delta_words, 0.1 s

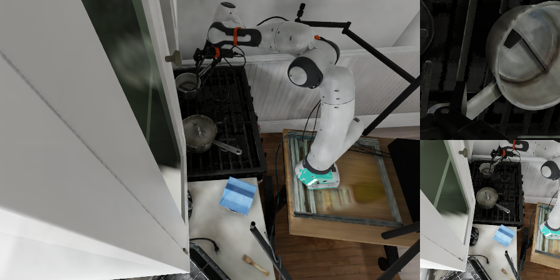R -32 909 1005, -32 94 -8, -90 -33 -27, 88. Camera 1129, 0 86 51, 100 0 0

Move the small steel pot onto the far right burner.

R right 9 down 4 near 4 tipnear 1 cw 1 tipright 1
